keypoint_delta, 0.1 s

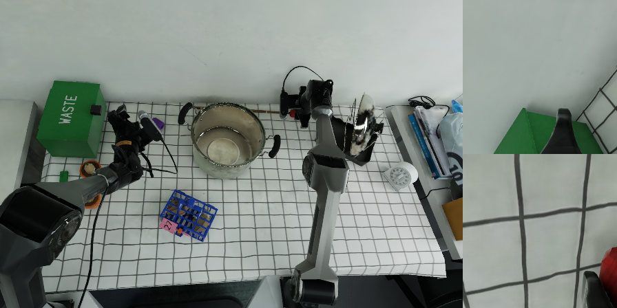R 373 826 617, 9 95 30, -3 -30 95, 30. L -181 737 481, -16 34 93, 47 85 -23, 59. Camera 864, 14 88 46, 99 -16 0

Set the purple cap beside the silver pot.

R500500501498491528500508471 L498474516546504494514518503
